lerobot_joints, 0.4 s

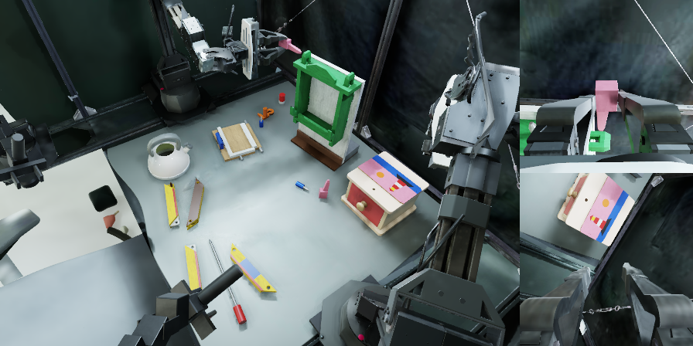R joints -56 -38 11 0 88 90, 188 -325 359, 37 26 -89, 72 52 46, 30. L joints -1 -9 32 89 86 154, 212 161 323, 100 -8 -3, 3 3 100, 21. Camera -311 -529 794, 35 55 -76, 84 -55 -1
{"right_j1.pos": -55.5, "right_j2.pos": -37.7, "right_j3.pos": 11.3, "right_j4.pos": 0.4, "right_j5.pos": 88.2, "right_j6.pos": 90.1, "right_grip.pos": 48, "left_j1.pos": -1.0, "left_j2.pos": -8.5, "left_j3.pos": 32.4, "left_j4.pos": 89.4, "left_j5.pos": 86.3, "left_j6.pos": 154.3, "left_grip.pos": 34}

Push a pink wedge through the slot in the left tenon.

{"right_j1.pos": -55.5, "right_j2.pos": -37.7, "right_j3.pos": 11.3, "right_j4.pos": 0.4, "right_j5.pos": 88.2, "right_j6.pos": 90.1, "right_grip.pos": 49, "left_j1.pos": -1.0, "left_j2.pos": -6.2, "left_j3.pos": 31.7, "left_j4.pos": 90.2, "left_j5.pos": 86.3, "left_j6.pos": 153.8, "left_grip.pos": 0}
